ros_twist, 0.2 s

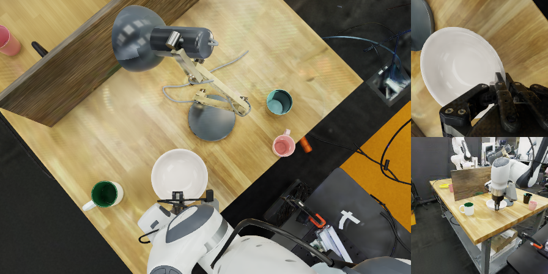R 437 117 75, 25 -27 -93, -66 66 -37, 8. Camera 418 37 1064, 10 -10 -99, -71 -71 0

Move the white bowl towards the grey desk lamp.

twist: {linear: {x: -0.206, y: -0.043, z: -0.063}, angular: {x: 0.00, y: 0.00, z: 0.00}}
gripper: {position: 0.000}
